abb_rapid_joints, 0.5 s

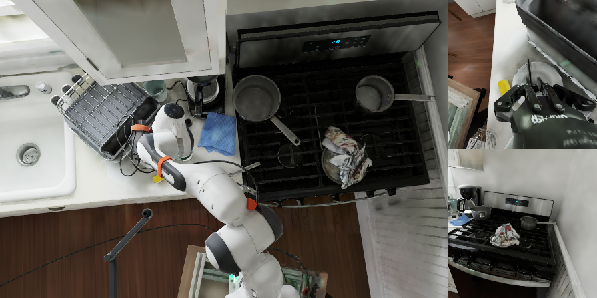R joints 19 35 25 -96 17 124 106, 441 514 54, -34 35 -87, 92 31 -24, 26. Camera 292 181 1350, 17 3 -98, 19 -98 0
MoveAbsJ [19.1,35.0,25.4,-95.8,17.0,124.2,106.1], vmax, fine, tool0;
g_MoveTo 26.5;

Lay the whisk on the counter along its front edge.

MoveAbsJ [16.9,26.8,25.4,-96.9,15.5,117.6,105.4], vmax, fine, tool0;
g_MoveTo 26.1;
